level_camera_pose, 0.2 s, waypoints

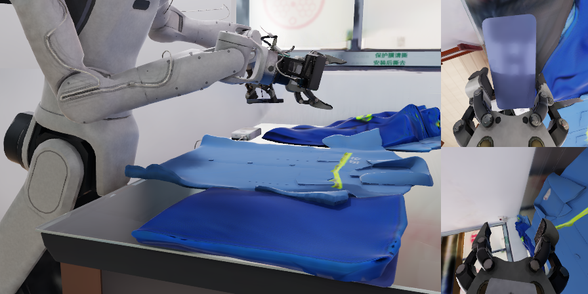R 259 57 1039, 97 24 6, -24 97 1, 97. L 170 160 1825, 31 91 27, 79 -9 -60, 89. Camera 279, 0 18 98, 100 0 0
R565514510597524506476597501097 L542540706531591527579491440089

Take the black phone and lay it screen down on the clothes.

R565514510597524506476597501098 L544546715528589536581498442048
